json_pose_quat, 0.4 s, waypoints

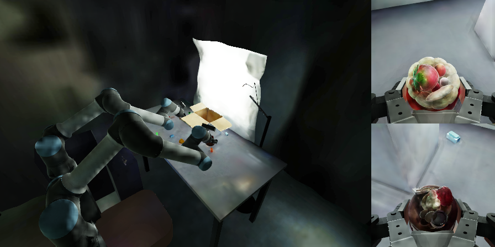R 887 -127 62, 64 26 -72, 38 -92 0, 54. L 960 221 28, 67 -18 -72, -26 -97 0, 58. Camera 176 -805 873, 49 67 -57, 81 -59 0
{"right": {"position": [0.887, -0.127, 0.062], "rotation": [0.072, -0.911, -0.181, -0.365], "gripper": 0.054}, "left": {"position": [0.960, 0.221, 0.028], "rotation": [0.048, 0.920, -0.121, 0.369], "gripper": 0.058}}

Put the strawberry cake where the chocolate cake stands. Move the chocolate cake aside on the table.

{"right": {"position": [0.740, -0.194, 0.069], "rotation": [0.023, -0.927, -0.059, -0.371], "gripper": 0.014}, "left": {"rotation": [0.048, 0.921, -0.120, 0.368], "gripper": 0.018}}
